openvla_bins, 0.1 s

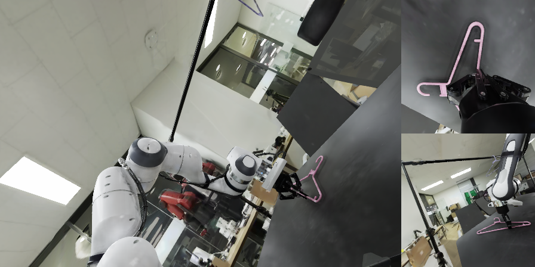R 426 257 909, 85 50 -17, -51 86 -6, 6. Camera 340, -85 -50 19

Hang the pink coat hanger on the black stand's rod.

115 115 129 129 128 120 0
